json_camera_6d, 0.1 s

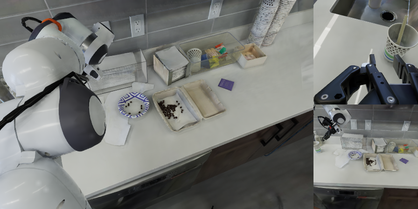R -401 -24 809, -64 72 25, -59 -68 44, 35. Camera 998, 0 -60 -80
{"arm": {"position": [-0.401, -0.024, 0.809], "rotation": [-0.489, -0.133, -0.862, -0.590, -0.677, 0.440], "gripper": 0.035}}

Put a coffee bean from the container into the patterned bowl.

{"arm": {"position": [-0.352, -0.025, 0.811], "rotation": [-0.492, 0.012, -0.871, -0.710, -0.584, 0.393], "gripper": 0.035}}
